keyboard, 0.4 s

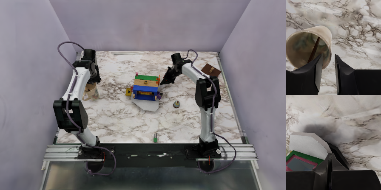R 138 904 612, -44 87 21, 78 49 -39, 0. L -284 792 543, -16 88 44, 97 6 23, 22. Camera 951, 1 87 50, 100 -1 0

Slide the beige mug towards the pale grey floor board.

R> d27 f6 w27 i6 e2 l4 z30 L> f10 w1 x1
